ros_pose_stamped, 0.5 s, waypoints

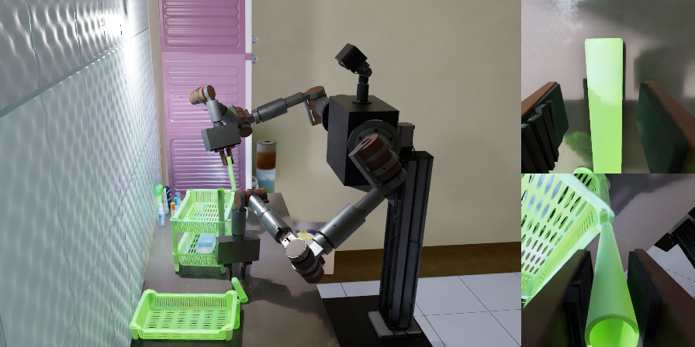R 453 -94 327, -22 31 -93, -86 -51 4, 19. L 449 290 42, 6 0 -100, -98 -19 -5, 37. Camera 528 1773 958, -10 -93 -34, -99 11 0
right_pose: {position: {x: 0.4528, y: -0.0936, z: 0.3270}, orientation: {x: -0.850, y: 0.490, z: 0.176, w: 0.079}}
right_gripper: {position: 0.0186}
left_pose: {position: {x: 0.4488, y: 0.2902, z: 0.0423}, orientation: {x: -0.770, y: 0.638, z: -0.021, w: 0.018}}
left_gripper: {position: 0.0373}

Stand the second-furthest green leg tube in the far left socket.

right_pose: {position: {x: 0.4548, y: -0.0953, z: 0.3211}, orientation: {x: -0.850, y: 0.490, z: 0.174, w: 0.080}}
right_gripper: {position: 0.0004}
left_pose: {position: {x: 0.4489, y: 0.2920, z: 0.0216}, orientation: {x: -0.771, y: 0.637, z: -0.019, w: 0.019}}
left_gripper: {position: 0.0183}
